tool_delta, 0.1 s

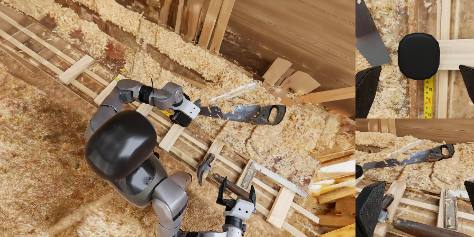R 193 743 -1, 29 29 91, 95 4 -31, 82. L 19 859 269, 22 96 -18, -58 -2 -82, 82. Camera 952, 0 96 28, 100 0 0

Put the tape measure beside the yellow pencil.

R500500500500500500500 L499499503501499500501
